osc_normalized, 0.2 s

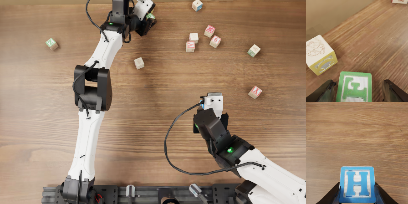R 272 -136 88, 77 2 -63, 3 -100 1, 29. L 669 45 28, 57 -61 -54, -72 -69 2, 45. Camera 25 27 895, 32 1 -95, -1 -100 -1

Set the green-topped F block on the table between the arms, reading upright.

[0.000, 0.000, 0.000, 0.000, 0.000, 0.000, 1.00, -0.003, -0.002, 0.001, 0.000, 0.000, 0.000, 0.13]
